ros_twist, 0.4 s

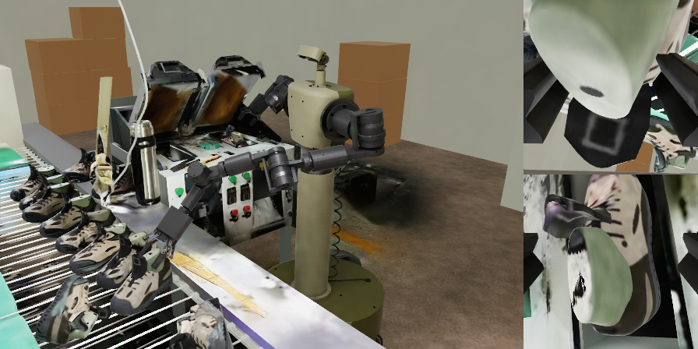R 44 -855 257, 50 -42 -75, -86 -17 -48, 77. L 752 250 82, 68 26 -69, -57 78 -26, 50. Camera 863 1675 897, -32 -88 -34, -94 34 0

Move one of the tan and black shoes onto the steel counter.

right_twist: {linear: {x: 0.000, y: 0.000, z: 0.000}, angular: {x: 0.00, y: 0.00, z: 0.00}}
right_gripper: {position: 0.078}
left_twist: {linear: {x: -0.009, y: 0.008, z: 0.002}, angular: {x: 0.00, y: 0.00, z: 0.01}}
left_gripper: {position: 0.048}
